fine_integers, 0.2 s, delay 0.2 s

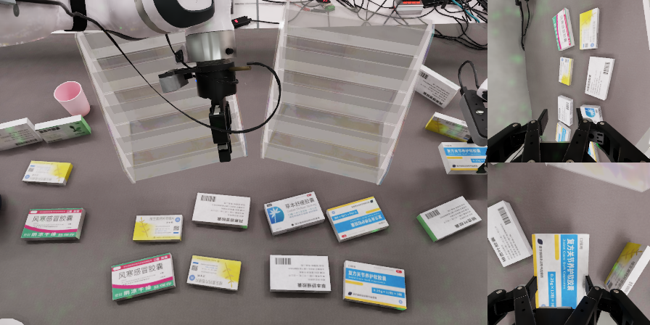R 411 -524 81, -1 0 -100, 100 -2 -1, 73. L 348 58 221, -64 -8 -76, 76 0 -65, 50. Camera -23 2 799, 52 3 -86, 0 -100 -4
41138,-52404,8051,-22354,-21965,48,7342,34817,5827,22062,-18104,-18693,7512,5027

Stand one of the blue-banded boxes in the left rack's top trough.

37884,-46789,11392,-22614,-21837,65,7369,34805,5812,22064,-18132,-18697,7500,5040
